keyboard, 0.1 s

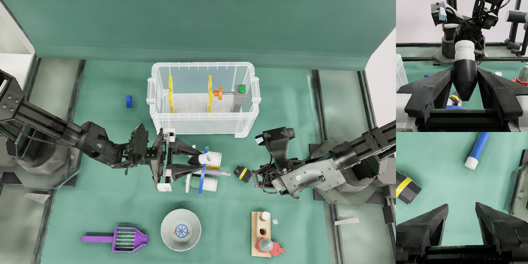R 239 823 240, 13 91 40, 97 -21 16, 35. L 9 702 229, 100 -2 -4, -4 0 -100, 25. Camera 924, 1 92 40, 100 -1 0

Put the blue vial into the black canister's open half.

R> d4 f5 w10 i3 e6 j3 L> x25
